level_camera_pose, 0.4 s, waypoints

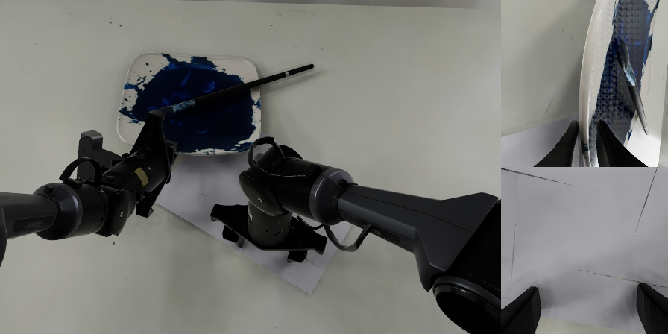R 25 709 249, 0 100 -2, 95 0 -31, 70. L -131 670 394, 24 63 74, 20 -78 60, 11. Camera 723, 0 88 48, 100 0 0
R506677312500600498595500469070 L467668349524563574520422560011

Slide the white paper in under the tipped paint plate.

R503678327499600500600501492070 L467668348523564573519423561003
